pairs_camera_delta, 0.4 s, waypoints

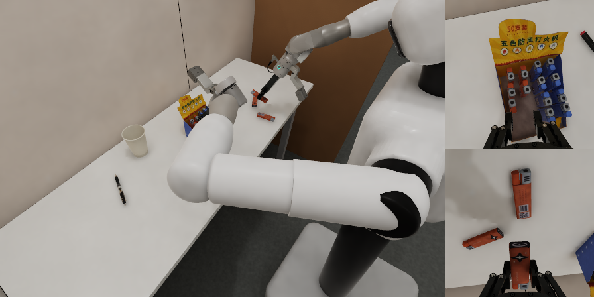R 167 -230 1092, -41 48 78, -53 57 -63, 24. L -66 -114 930, -35 14 93, 76 -54 37, 29. Camera 750, -1 -67 -74

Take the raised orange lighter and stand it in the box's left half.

R: position x=-48 y=+39 z=-81 rotation rx=+5.2 ry=-15.8 rz=+3.5 grip=-24 | L: position x=+26 y=-29 z=-42 rotation rx=+4.3 ry=+27.4 rz=+5.4 grip=+1
